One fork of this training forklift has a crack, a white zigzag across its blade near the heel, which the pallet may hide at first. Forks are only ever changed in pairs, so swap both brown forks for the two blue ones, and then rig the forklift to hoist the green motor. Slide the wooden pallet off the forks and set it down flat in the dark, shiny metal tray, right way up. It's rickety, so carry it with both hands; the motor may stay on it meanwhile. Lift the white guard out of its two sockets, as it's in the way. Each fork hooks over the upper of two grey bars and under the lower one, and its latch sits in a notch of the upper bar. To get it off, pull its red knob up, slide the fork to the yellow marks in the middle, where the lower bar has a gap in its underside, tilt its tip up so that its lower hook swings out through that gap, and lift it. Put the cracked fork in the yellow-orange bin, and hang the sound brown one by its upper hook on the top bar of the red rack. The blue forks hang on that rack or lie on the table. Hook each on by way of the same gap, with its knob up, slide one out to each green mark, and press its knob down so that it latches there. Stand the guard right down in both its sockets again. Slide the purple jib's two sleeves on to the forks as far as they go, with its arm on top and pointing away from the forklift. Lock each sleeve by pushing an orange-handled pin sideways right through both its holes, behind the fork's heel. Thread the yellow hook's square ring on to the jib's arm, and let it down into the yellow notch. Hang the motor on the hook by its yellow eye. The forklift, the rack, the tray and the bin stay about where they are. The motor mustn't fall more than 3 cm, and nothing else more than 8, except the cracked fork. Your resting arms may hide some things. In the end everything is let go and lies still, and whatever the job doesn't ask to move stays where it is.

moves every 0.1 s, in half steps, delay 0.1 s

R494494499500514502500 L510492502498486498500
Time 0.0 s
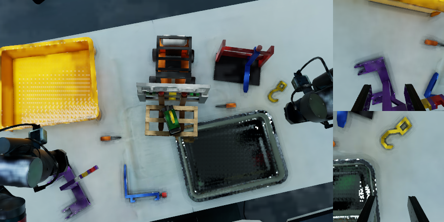C578 R599718297503600503598496519048e615666234 L414716256504600508595494529048e414672190

R486490497497530503500 L517486506495472497500
R488492499500520502500e512486509 L514488509498480498500e473478511
R488492499500520502500e521478509 L513486507497482497500e473478511
R491488494496528501500 L518484504495472497500
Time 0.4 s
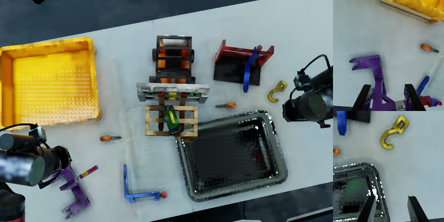C578 R597717296501600502600498502048e615665235 L417714257505600506589493545048e411670192

R490492498498520502500 L513486507498482498500
R485490501499520504500e513484507 L515486507497482497500e479480514
R484488497499530504500e517478508 L519484508495470497500e472472518
R495492497498520500500 L511488506496482499500
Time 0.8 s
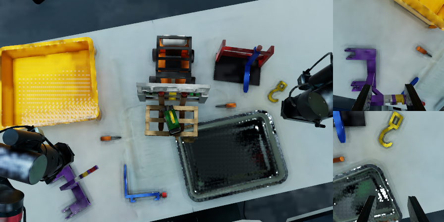C578 R595715296499600500598500483048e617663236 L420711258507600504579492561048e408668194

R491494496498520502500 L513486505497482497500
R486488497497528503500e510484508 L519482506495472495500e484484517
R488490499499520504500e519474508 L515486507498482498500e479476512
R494490499500520500500 L513488507498482500500
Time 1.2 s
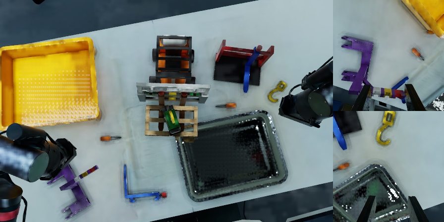C578 R592713295497600498593502464048e619661238 L424708259509600502566493575048e405664198

R487490495498530502500 L519484506495472497500
R488492497497520503500e513480507 L517488508497480495500e485480515
R488492499499520504500e519472508 L515486507497480497500e481476512
R493490496498528502500 L515484505494472499500
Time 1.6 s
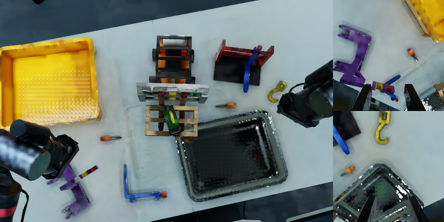C578 R590711295495600498586503449048e620658238 L427706260511599501553494585048e403662200

R491492496498518502500 L513488507498482498500
R488492497498520502500e513480507 L517488508499480496500e487480512
R484488499497530503500e517474508 L521482507495470495500e482472517
R492492498500520502500 L511486504496482499500
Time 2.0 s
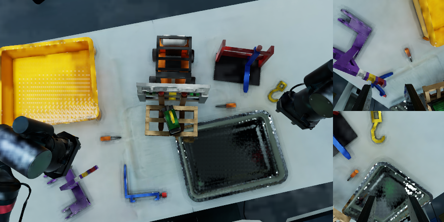C578 R588709294493600497575503434048e622656239 L430703261513599500535495594048e401659203

R490492498500520502500 L513488507496482499500
R487490495497528503500e511478504 L519484506495472497500e488478516
R488492497499520504500e519466508 L517488508499482496500e481468510
R497492497498518500500 L507488504498484500500
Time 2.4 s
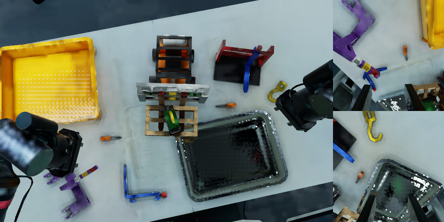C578 R585707294490599497561504421048e624652240 L434701263516599499519498598048e399656206

R491492496498522502500 L514486503497478497500
R488490497498522502500e511478506 L517486508497480495500e487474514
R486490497497524503500e515470507 L511492504498488498500e480462508
R491490496498524502500 L498496502
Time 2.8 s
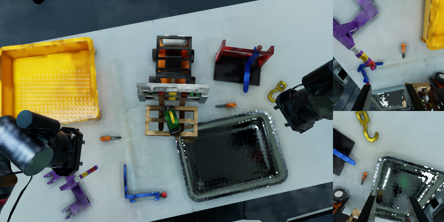C578 R583706293488599497547503412048e626649241 L436698263518598499505500600048e397652208

R491492496498522502500
R490492498500520502500 Le485466503
R488492497500518502500e510478502 Le481456502
R491494496500518502500e511472504 L494500499
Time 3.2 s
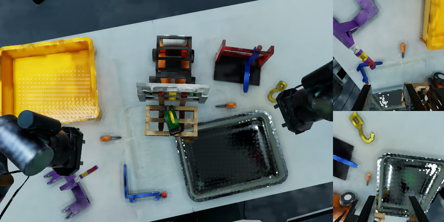C578 R580704293486599499530503405048e627647241 L436698264517598500504500600048e394646208

R497494497498514502500
R493496496498514502500 Le491476502
R494494499500514500500 Le489470504
R492494498500512502500e505486503
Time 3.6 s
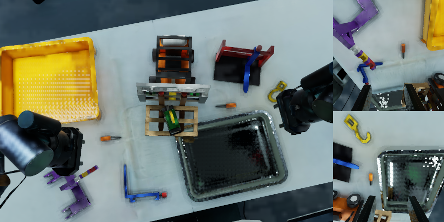C578 R580703292485599499520502402048e628644242 L436698263518598500504500600048e393643208

R494496499500512502500e507482504
R498496498498508500500
R497498497498508500500
R496498499500506500500 Le495482503
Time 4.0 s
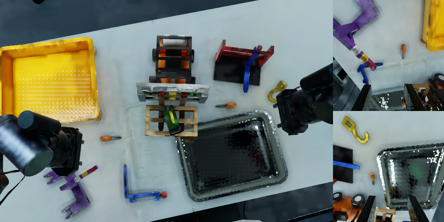C578 R579702292484599499511501401048e628643242 L436698263517599499504500600048e392640209

R496496499500506502500 Le495480503
R496496499500508502500
R496498499500508502500
R494498499500508500500e503490503
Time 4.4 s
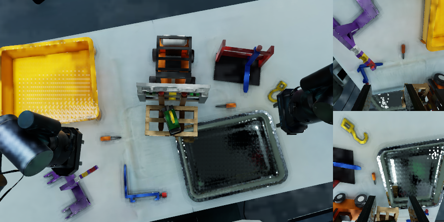C578 R578701292484599500506501400048e628642242 L436698263517599499504500600048e392638209

R495498497500508500500e503488503
R497496497498506500500
R497496497498508502500
R498496500500508502500
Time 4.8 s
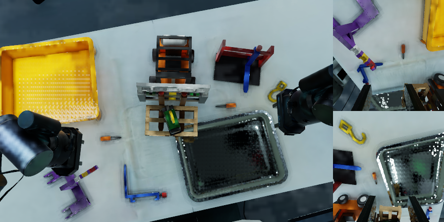C578 R577701292483599500500500400048e629641242 L436698263517599499504500600048e392638209

R496498499500508500500
R496498499 Le498490502
Le498490502
hold
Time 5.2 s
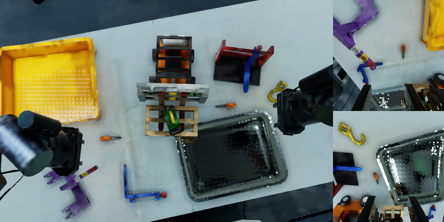C578 R577700292483599501496500400048e629641242 L436698263517598499504500600048e391638209

hold
hold
L507506506e503508507
L531522519499494496500e513532523
L564540536498490491500e529560545
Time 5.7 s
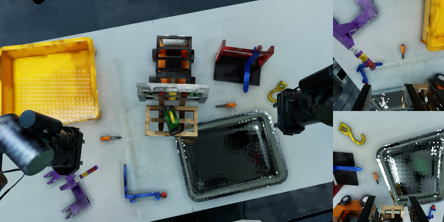C578 R577700292483599501496500400048e629641242 L437699264518598499503500600048e393639211

L596552547496492489500e549576570
L628556554498498491500e569578590
L646550552498504498500e585568602
L652538543502508502500e594552604
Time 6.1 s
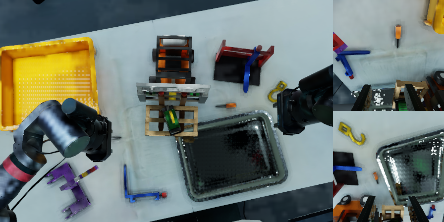C578 R577700292483599501496500400048e629642242 L458711274522597498497503600048e403653225

L640526532505512505500e595532592
L612516520505514507500e581518572
L569508513505510507500e554506544
L527502506e523502519
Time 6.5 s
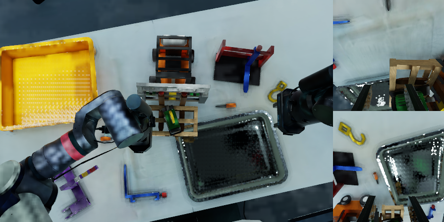C578 R577700292483599501496500400048e629642242 L483716280518598499503501600048e419659242

L506500501
hold
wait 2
R494504499e498504500
R480514498498504502500e492514507
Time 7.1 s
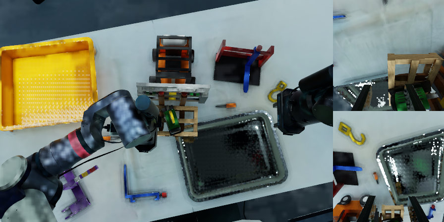C578 R576700292483599501496500400048e628643243 L485716280517599499504500600048e422660244

R462524494495506503500e485526515
R442534492495506505500e475538523
R422538490493506505500e464546533
R405540486493504503500e454548545
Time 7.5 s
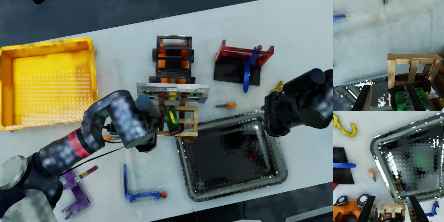C578 R567706290481598498491497400048e624648246 L485716280517599499504500600048e422660244

R393536483e444546550
R388532478e438542552
R385524475e433536555
R389518472500494500500e429528556
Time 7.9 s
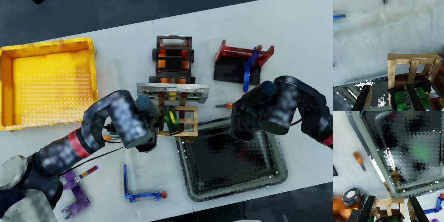C578 R545713286480598497489494401048e613657256 L485716280517599499504500600048e422660244

R402514471504490499500e430520552
R418510474507490495500e435512545
R432506475507492495500e443506539
R450504483507494497500e457502528
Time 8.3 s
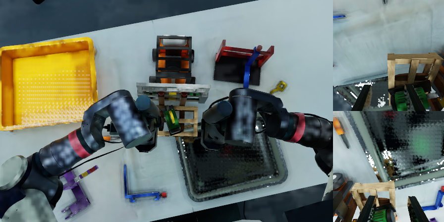C578 R525716280482598499493497400048e600661266 L485716280517599499504500600048e422660244

R473504490504496499500e476500515
R493502496e493500505
R500502500
hold
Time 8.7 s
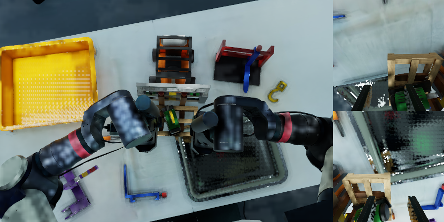C578 R520716278482598501495500400048e594661269 L485716280517599499504500600048e422660244

hold
hold
R493512503500498500486 L502510502500498498486
R489522506502498502486 L503522505500498498486
R491516504502500500493 L500520500500500500493
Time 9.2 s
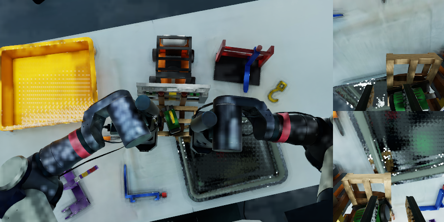C578 R519717279482598501496500400038e594662269 L485717281518598500504499600039e422660244

R493516503 L502518500
R489520506500498502500 L503522503500498498500
R491516506 L502518500
R493516503 L502516498500500498500
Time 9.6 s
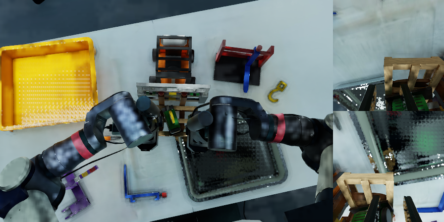C578 R517721280481598501497501400035e592663269 L486722281518598501502499600035e423662243

R491518502 L504518501
R489518504502500500500 L502520500
R493512503 L502512500
R496510501 L502510498500500498500
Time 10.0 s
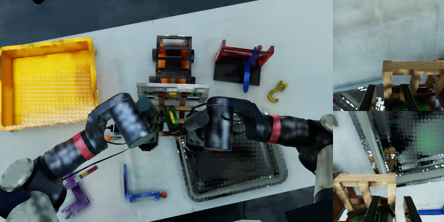C578 R515724281480598502497502400035e591665268 L486724282519598501503498600035e423663242

R498514502 L502514498
R496516501 L500516498
R496514501500498502500 L502512500
R498508502 L502508500
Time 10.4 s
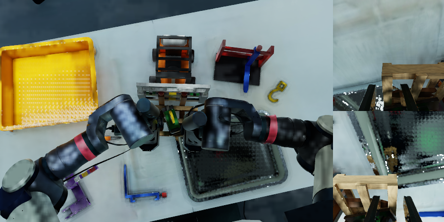C578 R514726281480598502497502400035e590665268 L487726282519598502503498600035e424664241

R502508500 L500508498
R502510500 L500510498
R500512500 L502510498
R498512500 L502510498
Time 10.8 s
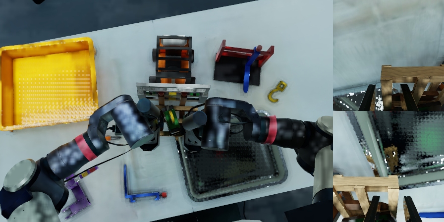C578 R514728281479598502498502400035e590666267 L487728282519598502503498600035e424664241

R500510500 L502508498
R500508500 L500508498
R500506500 L500506498
R498506498 L500506498
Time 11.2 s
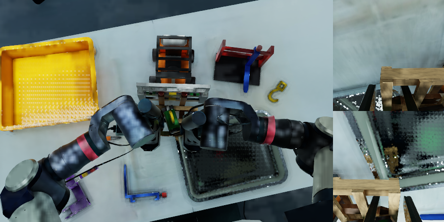C578 R513729281479598502498502400035e589666267 L487729282519598502503498600035e425665241

R498508500 L500506498
R498508500 L500508498
R500506500 L500508498
R500506500 L502506498
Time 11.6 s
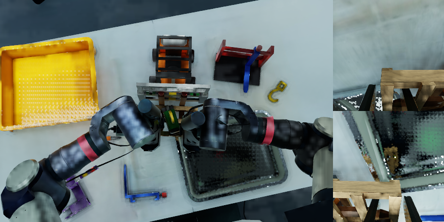C578 R513730281479598502498502400035e589667267 L487730282519598502503498600035e425665241

R500506500 L502506498
R500506498 L500506498
R498506498 L500506498
R498508500 L500506498
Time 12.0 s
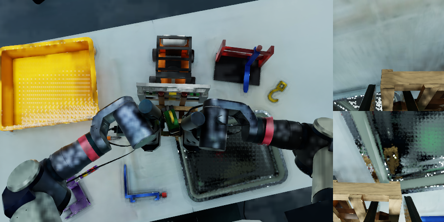C578 R513731281479598502498502400035e589667267 L488731282519598502503498600035e425665241

R500508500 L502506498
R500506500 L502506498
R500504500 L500504498
hold
